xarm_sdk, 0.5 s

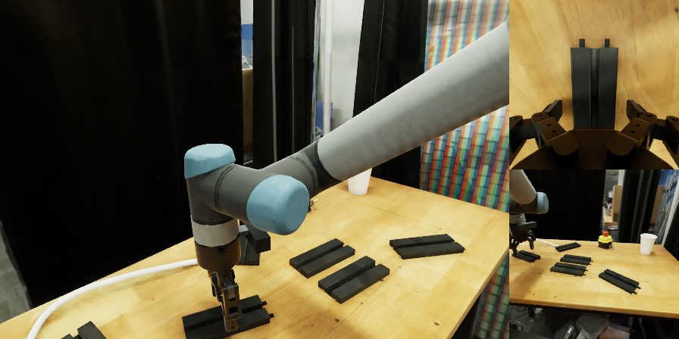R 524 290 36, 0 0 -100, -97 23 0, 85. Camera 89 487 477, 79 -50 -35, -55 -83 -5
arm.set_servo_cartesian([524.2, 290.3, 36.0, -179.9, -0.2, -103.2])
arm.set_gripper_position(847)

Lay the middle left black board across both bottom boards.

arm.set_servo_cartesian([523.9, 290.3, 14.5, -180.0, -0.2, -103.1])
arm.set_gripper_position(849)
